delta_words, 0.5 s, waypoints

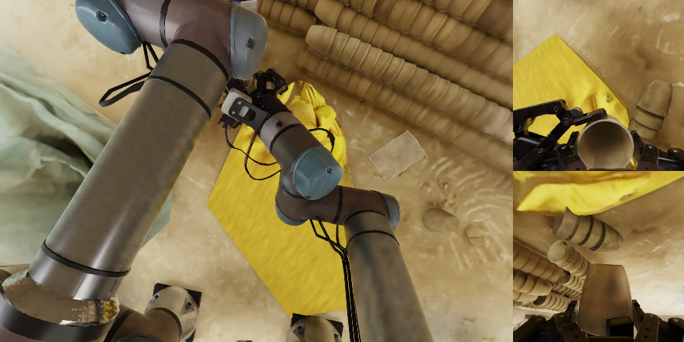R -88 564 220, -50 50 71, -82 1 -57, 68. L -84 564 214, 26 89 -37, -24 43 87, 66. Camera 744, -9 100 4, 100 9 0

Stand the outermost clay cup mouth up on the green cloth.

R right 9 up 9 near 12 tipaway 0 open 3 L left 8 down 9 away 12 tipaway 0 close 1
